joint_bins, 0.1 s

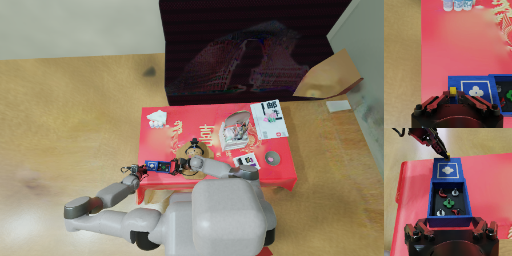R joints -23 80 -58 60 28 -12 -19, 376 217 26, 7 70 -71, 99 -11 0, 82. L joints 32 -20 57 -92 -83 -2 -17, 393 393 54, 57 -7 -82, -11 -99 1, 12. Camera 37 33 1491, 41 0 -91, -3 -100 -2

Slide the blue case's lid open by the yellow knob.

128 128 128 128 128 128 128 208 128 128 128 128 128 128 128 14
